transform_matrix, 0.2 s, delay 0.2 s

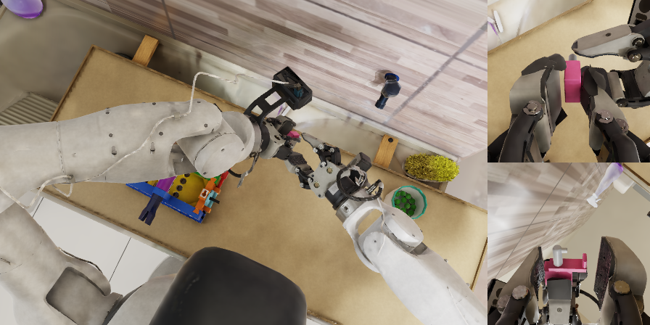R 430 -11 213, 47 85 -24, -76 25 -60, 43. L 428 10 244, 44 -46 -77, -47 -85 24, 12. Camera 189 1 1060, 19 8 -98, 40 -91 0
right matrix: 0.450 -0.757 0.474 0.430 -0.472 0.249 0.846 -0.011 -0.758 -0.604 -0.245 0.213; gripper: 0.043
left matrix: 0.771 -0.465 0.436 0.428 -0.255 -0.852 -0.458 0.010 0.584 0.242 -0.775 0.244; gripper: 0.012

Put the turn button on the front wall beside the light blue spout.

right matrix: 0.450 -0.755 0.476 0.416 -0.470 0.252 0.846 -0.038 -0.759 -0.605 -0.241 0.220; gripper: 0.048
left matrix: 0.683 -0.534 0.498 0.449 -0.306 -0.829 -0.468 0.014 0.663 0.167 -0.730 0.258; gripper: 0.000
